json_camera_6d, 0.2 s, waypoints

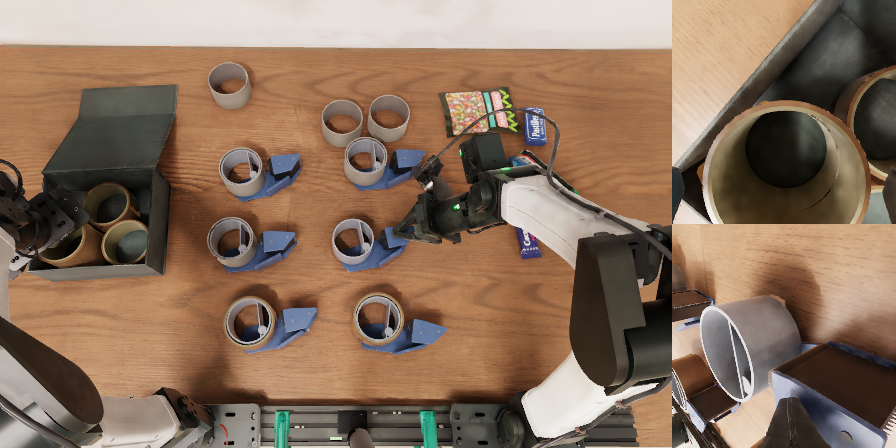R 111 13 753, -73 25 64, 69 22 69, 0. L -462 14 696, -30 4 95, 71 -66 25, 94. Camera 777, 1 -33 -94
{"right": {"position": [0.111, 0.013, 0.753], "rotation": [-0.036, -0.943, 0.330, 0.687, 0.217, 0.693], "gripper": 0.000}, "left": {"position": [-0.462, 0.014, 0.696], "rotation": [-0.641, -0.749, -0.165, 0.708, -0.661, 0.250], "gripper": 0.094}}

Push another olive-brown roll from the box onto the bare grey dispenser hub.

{"right": {"position": [0.115, 0.025, 0.762], "rotation": [-0.038, -0.931, 0.364, 0.720, 0.227, 0.656], "gripper": 0.000}, "left": {"position": [-0.458, 0.022, 0.711], "rotation": [-0.643, -0.751, -0.150, 0.712, -0.659, 0.244], "gripper": 0.095}}
